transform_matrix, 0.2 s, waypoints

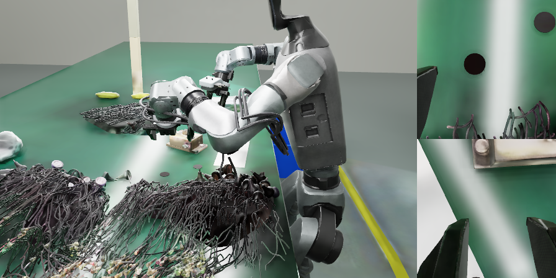R 249 -220 95, 19 37 -91, 92 -39 3, 33. L 295 62 117, 7 -61 -79, -99 -12 0, 82. Camera 32 901 468, 19 -91 -37, -98 -20 0
right matrix: 0.345 0.919 0.189 0.249 0.842 -0.392 0.370 -0.220 0.414 0.032 -0.910 0.095; gripper: 0.033
left matrix: 0.099 -0.992 0.073 0.295 -0.783 -0.123 -0.609 0.062 0.613 0.003 -0.790 0.117; gripper: 0.082

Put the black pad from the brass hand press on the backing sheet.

right matrix: 0.183 0.978 0.102 0.259 0.898 -0.209 0.387 -0.202 0.400 0.021 -0.916 0.095; gripper: 0.034
left matrix: 0.103 -0.992 0.079 0.295 -0.782 -0.129 -0.609 0.062 0.614 0.001 -0.789 0.117
